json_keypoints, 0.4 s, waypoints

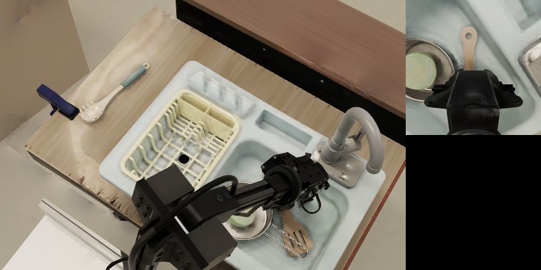R 293 -104 49, 5 6 -100, 77 -63 0, 32. Camera -6 -126 868, 36 23 -90, 53 -85 0
{"arm": {"points": [286.6, -111.9, 169.0, 273.2, -87.8, 49.4, 313.2, -120.5, 49.5]}}

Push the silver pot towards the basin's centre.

{"arm": {"points": [283.8, -107.1, 161.0, 269.4, -82.4, 41.5, 310.7, -115.7, 41.4]}}
